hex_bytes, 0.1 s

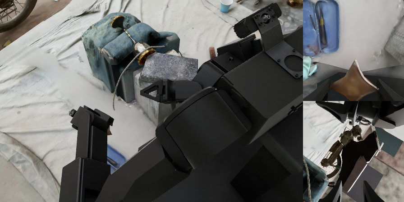R -18 757 486, -93 34 17, -38 -83 -41, 26. L -164 932 435, 25 95 19, 48 -30 82, 55. Camera 1155, 0 86 52, 100 0 0

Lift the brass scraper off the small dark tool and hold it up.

8077F5867800800800BBF8168E271B76E7F57BA839
